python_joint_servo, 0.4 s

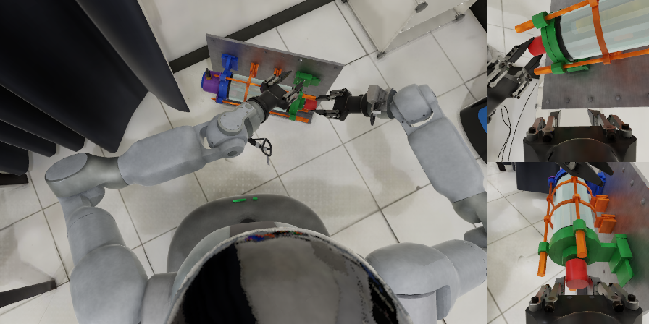R joints -46 30 5 94 18 -14 -56, 469 -223 321, 29 66 -70, 95 -30 12, 34. L joints 12 -58 46 -109 114 -19 32, 507 -151 447, 64 -67 -38, 71 71 -7, 43. Camera 123 19 1268, 18 -1 -98, -6 -100 0
right.servo_j([-0.797, 0.531, 0.081, 1.634, 0.306, -0.236, -0.980])
right.gripper.move(0.034)
left.servo_j([0.216, -1.015, 0.809, -1.909, 1.982, -0.331, 0.552])
left.gripper.move(0.043)

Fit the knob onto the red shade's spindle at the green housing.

right.servo_j([-0.789, 0.542, 0.075, 1.647, 0.300, -0.254, -0.975])
right.gripper.move(0.000)
